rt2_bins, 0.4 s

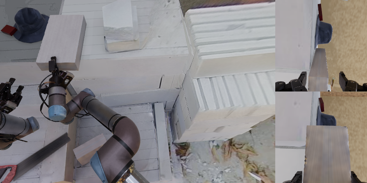R 709 391 644, 99 16 -1, 1 2 100, 88. L 579 563 650, 96 -28 0, 2 6 100, 66. Camera 69 1 1480, 47 -3 -88, -4 -100 2

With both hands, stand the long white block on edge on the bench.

0 130 128 128 128 128 128 0 128 128 128 128 128 128 62
